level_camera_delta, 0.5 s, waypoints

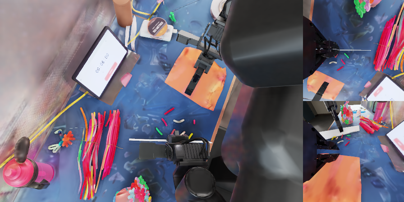R 147 905 323, -31 80 -52, 37 60 71, 14. L 69 912 127, -11 96 27, 3 -27 96, 1. Camera 949, 0 96 30, 100 0 0

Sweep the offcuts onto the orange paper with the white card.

R529516535503498496486 L502500532501539500499
